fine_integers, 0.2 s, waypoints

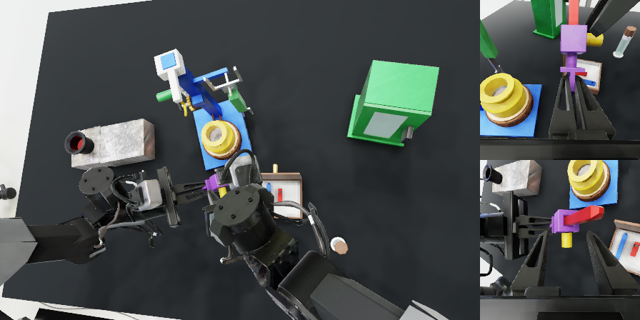R 341 -35 175, 52 55 -65, 28 -83 -48, 43. L 349 12 132, 31 -92 -25, -95 -31 -3, 5. Camera 302 -190 703, 17 24 -96, 5 -97 -23
34116,-3535,17533,-24200,-1567,-8214,4301,34918,1213,13198,16389,-12232,13025,490

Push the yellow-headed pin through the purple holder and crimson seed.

32732,-4825,18877,-24350,-1925,-8264,4372,34744,1241,13340,16589,-12077,12806,0
